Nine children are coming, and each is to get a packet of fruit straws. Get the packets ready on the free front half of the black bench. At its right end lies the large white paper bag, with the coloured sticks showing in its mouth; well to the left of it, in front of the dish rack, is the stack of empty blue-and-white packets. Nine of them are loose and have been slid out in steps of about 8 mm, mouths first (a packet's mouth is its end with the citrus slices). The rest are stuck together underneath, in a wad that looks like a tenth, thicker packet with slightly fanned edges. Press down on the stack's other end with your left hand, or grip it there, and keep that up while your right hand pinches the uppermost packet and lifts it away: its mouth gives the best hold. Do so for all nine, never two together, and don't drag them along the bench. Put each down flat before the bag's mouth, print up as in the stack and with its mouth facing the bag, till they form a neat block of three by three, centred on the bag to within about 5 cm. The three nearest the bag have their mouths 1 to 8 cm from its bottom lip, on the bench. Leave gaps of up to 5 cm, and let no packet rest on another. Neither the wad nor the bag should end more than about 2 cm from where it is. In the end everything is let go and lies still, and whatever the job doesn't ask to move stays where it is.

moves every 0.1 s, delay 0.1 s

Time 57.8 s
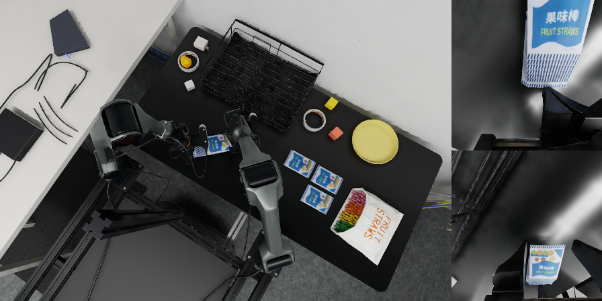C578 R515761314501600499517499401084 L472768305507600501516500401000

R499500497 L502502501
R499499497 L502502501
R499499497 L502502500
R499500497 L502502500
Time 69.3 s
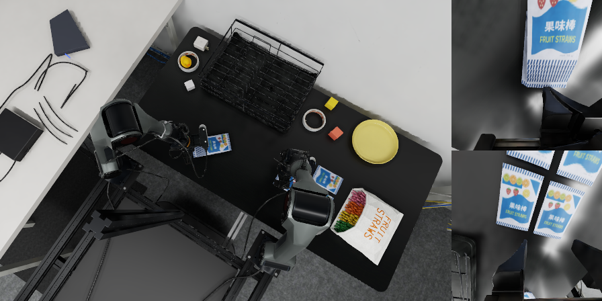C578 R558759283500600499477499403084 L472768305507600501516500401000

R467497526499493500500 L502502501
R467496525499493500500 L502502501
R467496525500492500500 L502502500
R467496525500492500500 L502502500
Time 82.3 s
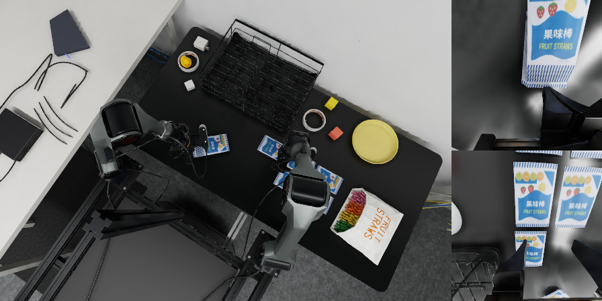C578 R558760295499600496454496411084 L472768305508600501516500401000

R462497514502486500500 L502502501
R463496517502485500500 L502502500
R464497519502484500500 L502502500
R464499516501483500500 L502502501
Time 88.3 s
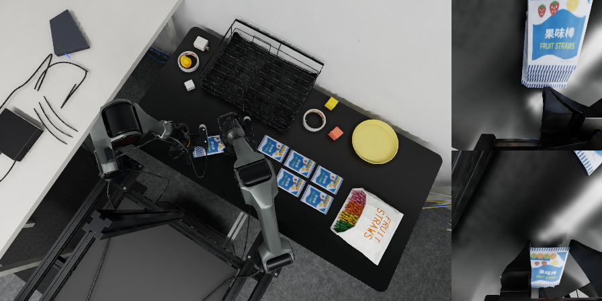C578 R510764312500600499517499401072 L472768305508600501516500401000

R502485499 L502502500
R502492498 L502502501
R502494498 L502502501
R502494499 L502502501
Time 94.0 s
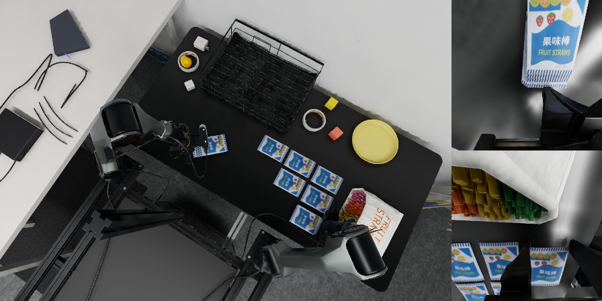C578 R596767229496600498450497414072 L472768305508600501516500401000

R506504502 L502502501
R505503503 L501502501
R505503503501500498514 L502502501
R505502502501500499513 L502502501
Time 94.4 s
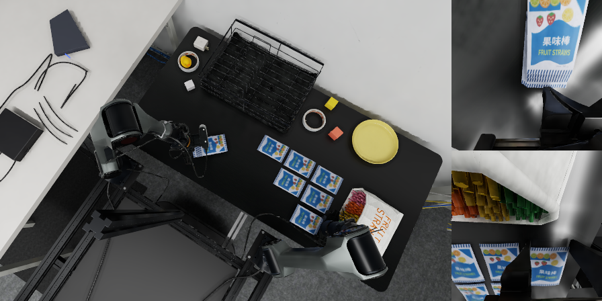C578 R597768229497600499449497414074 L472768305508600501516500401000

R504502502500500499507 L502502500
R502501501 L502502501
L502502501
L502502501
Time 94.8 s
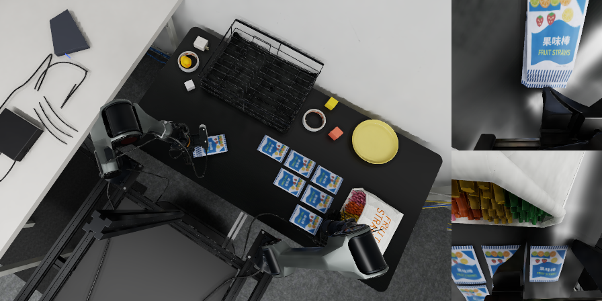C578 R598768229498600499449498414084 L472768305508600501516500401000

L502502500
L502502501
L502502501
L502502501
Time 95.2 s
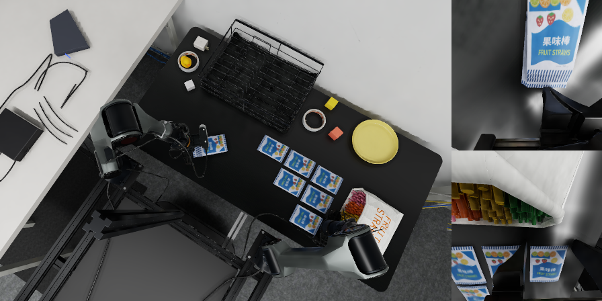C578 R598768229498600499449498414084 L472768305508600501516500401000

L502502501
L502502501
L502502500
L502502500
R497488502 L501502501
R495477504500499500500 L502502501
R487472512500496500500 L502502501
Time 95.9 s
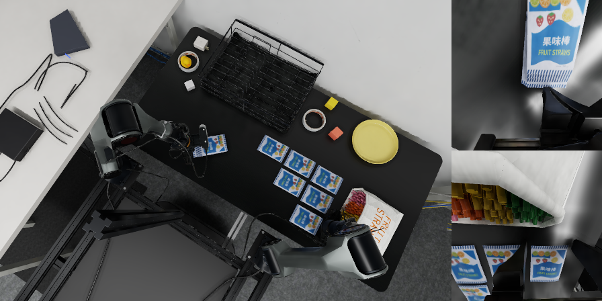C578 R599766230499600499450499413084 L472768305508600501516500401000

R477474518500495502500 L502502501
R469483523500495502500 L502502501
R464490524500495503500 L502502501
R463495525499495502500 L502502500
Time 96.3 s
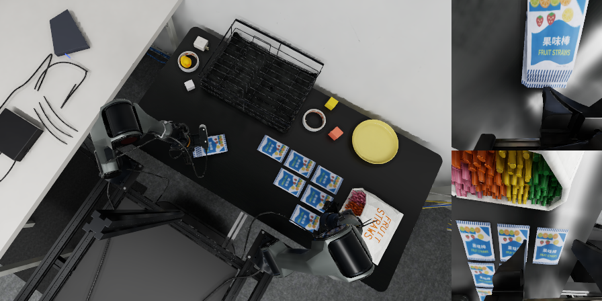C578 R594759237500600500457500410084 L472768305508600501516500401000

R463497525499495502500 L502502500
R464498525499496502500 L502502501
R464498524499495502500 L501502501
R465498524499495501500 L501502501
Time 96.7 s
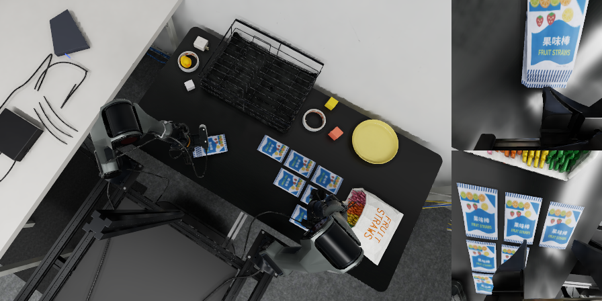C578 R583759247500600500465500407084 L472768305508600501516500401000

R465498524499496501500 L502502501
R465498523499496501500 L502502500
R466498524499496501500 L502502500
R468498526499495501500 L502502501
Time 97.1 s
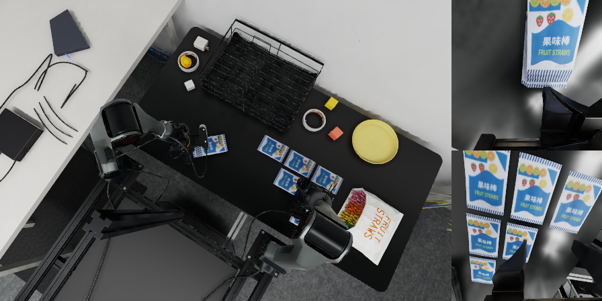C578 R571759257500600500473500404084 L472768305508600501516500401000

R469499527499495501500 L501502501
R468500525498495502500 L501502501
R468500524498495502500 L502502500
R468500524498496501500 L502502500
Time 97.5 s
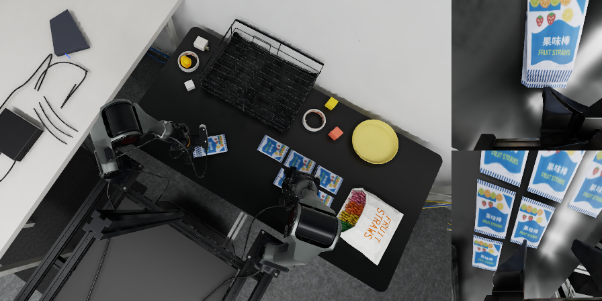C578 R563758267500600500480500402084 L472768305508600501516500401000

R468500524498496501500 L502502501
R468500525498495501500 L502502501
R469500524498495501500 L502502501
R469500524497495501500 L502502501
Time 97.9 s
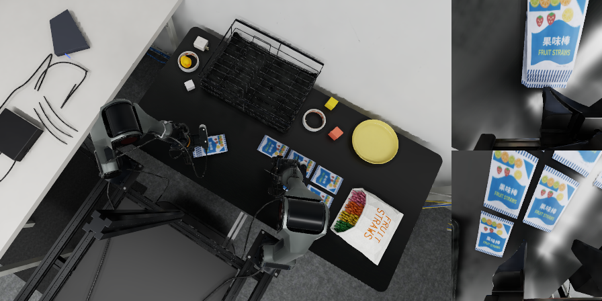C578 R552758277500600501488501401084 L472768305508600501516500401000

R469500524497495501500 L501502501
R469500524497495501500 L502502500
R469500523498495500500 L502502500
R470500523498495500500 L502502501
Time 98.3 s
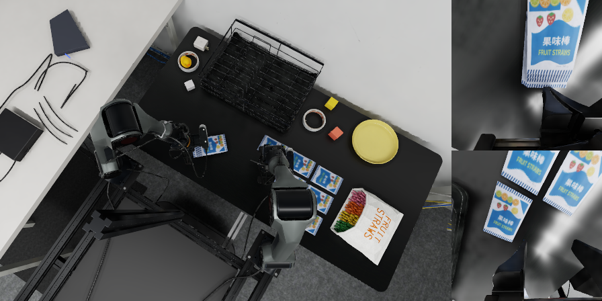C578 R541759288500600500496500400084 L472768305508600501516500401000

R470500523498495500500 L502502501
R470500523497495500500 L501502501
R470499523497494500500 L502502501
R470499523497494500500 L502502501
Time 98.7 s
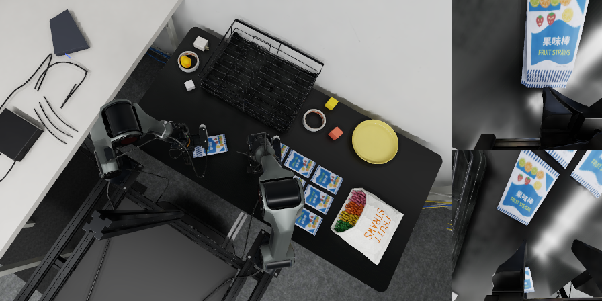C578 R531759298500600500504500400084 L472768305508600501516500401000

R471500523497494500500 L502502500
R470501522497494500500 L502502500
R472501520497495500500 L502502501
R480501512497497500500 L502502501
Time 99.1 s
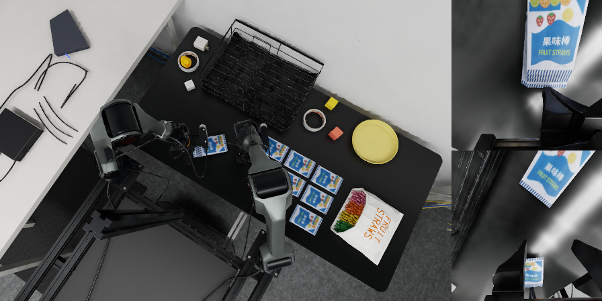C578 R522760306501600500511500401084 L472768305508600501516500401000

R482502507498497500500 L502502501
R483503505498498501500 L502502501
R484503505498498501500 L502502501
R487502505498498500500 L502502501
